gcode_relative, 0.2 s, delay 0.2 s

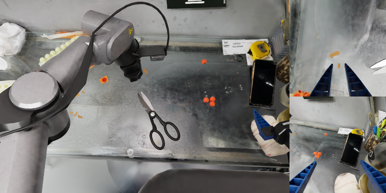R 346 -312 153, 79 22 -57, 27 -96 1, 101. L 508 72 13, 6 -25 -97, -97 -23 0, 26. Camera 134 34 791, 35 1 -94, 3 -100 0

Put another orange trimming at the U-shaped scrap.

T2 G91 G1 X-0.1 Y1.2 Z41.4 A0.1 B0.1 C0.1 S0.0
